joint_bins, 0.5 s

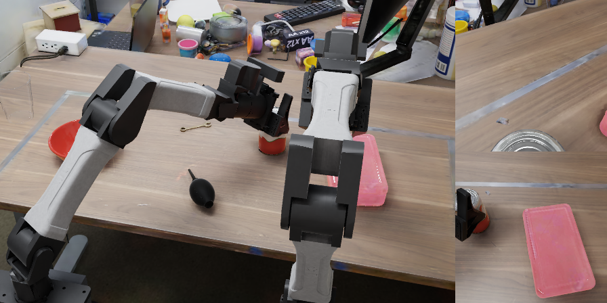R joints 1 73 72 -42 1 -1, 336 -246 222, 72 0 -69, 2 -100 2, 73. L joints -32 138 107 4 0 0, 551 -101 73, 76 -48 -45, -53 -85 0, 74. Camera -643 -268 896, 78 18 -60, 23 -97 0

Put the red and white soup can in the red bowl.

128 128 128 128 128 128 254 128 124 131 123 129 129 82
